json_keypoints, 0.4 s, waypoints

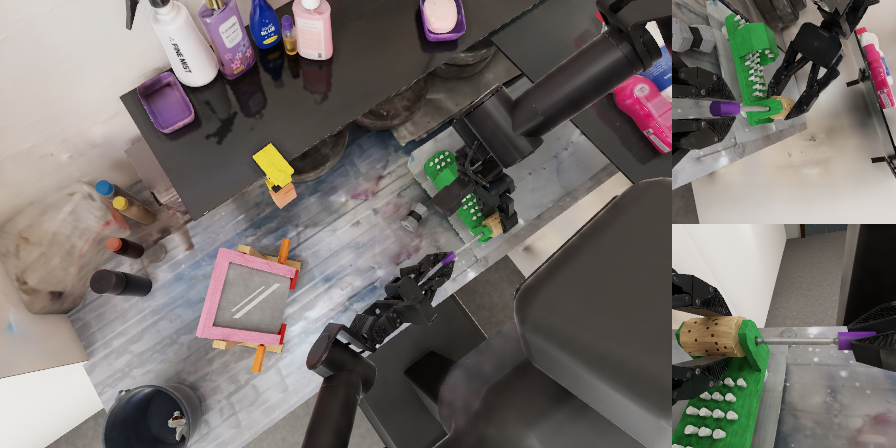R 140 -273 72, -58 -13 -80, 81 0 -59, 44. L 141 -116 66, 8 -95 -30, -97 0 -26, 18. Camera 188 155 950, 18 -12 -98, -56 -83 0
{"right": {"points": [210.5, -257.4, 168.2, 114.7, -273.5, 90.9, 166.3, -273.4, 53.3]}, "left": {"points": [130.9, -2.0, 101.8, 122.7, -116.1, 60.8, 159.1, -116.0, 70.7]}}

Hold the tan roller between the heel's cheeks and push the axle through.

{"right": {"points": [210.5, -257.0, 163.2, 132.4, -273.0, 72.9, 148.6, -273.0, 61.2]}, "left": {"points": [131.7, -2.6, 102.2, 131.2, -116.6, 63.4, 150.5, -116.7, 68.5]}}
